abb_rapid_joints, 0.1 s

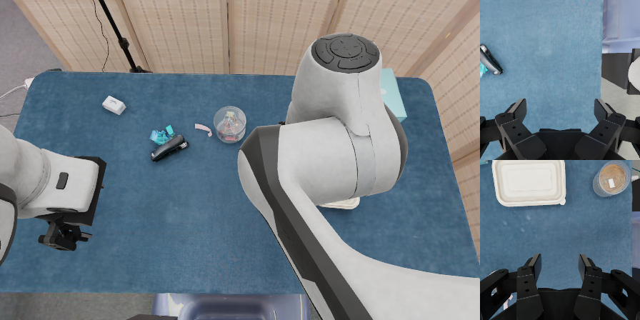R joints 2 -13 13 -136 1 121 63, 441 -136 268, -4 -4 -100, -100 9 4, 47. L joints 0 -41 0 -154 -1 112 46, 324 247 307, -1 -3 -100, -100 0 1, 85. Camera 234 -25 831, 36 1 -93, 5 -100 1
T_ROB_R: MoveAbsJ [2.5,-12.8,12.7,-135.7,1.4,120.7,63.5], vmax, fine, tool0;
T_ROB_R: g_MoveTo 46.8;
T_ROB_L: MoveAbsJ [0.3,-41.5,0.4,-154.3,-1.2,112.3,45.7], vmax, fine, tool0;
T_ROB_L: g_MoveTo 85.0;

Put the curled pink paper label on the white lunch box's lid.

T_ROB_R: MoveAbsJ [3.0,-4.1,14.9,-128.6,-0.6,120.8,69.2], vmax, fine, tool0;
T_ROB_R: g_MoveTo 47.0;
